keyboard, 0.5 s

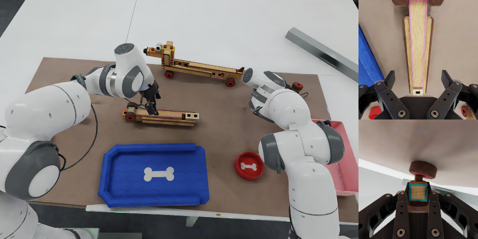R 614 928 730, 86 49 12, -28 27 92, 32. L -80 856 577, 27 96 -2, 6 0 100, 87. Camera 975, 2 86 51, 100 -2 0

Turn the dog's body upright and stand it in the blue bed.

R> x31
